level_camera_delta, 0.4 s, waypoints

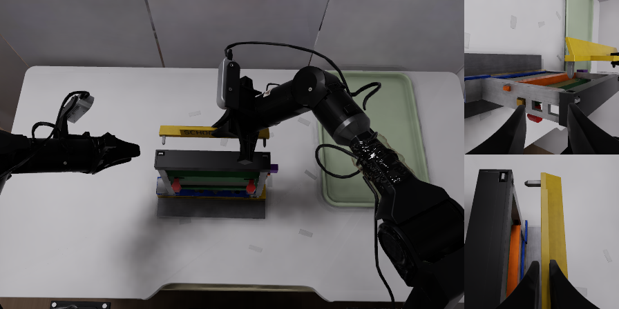R -21 682 323, -71 70 2, 2 -1 100, 6. L -189 698 279, 76 60 25, 62 -79 0, 31. Camera 929, 1 93 37, 100 -1 0

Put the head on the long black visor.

R500500500501501500494 L493512500495494498499
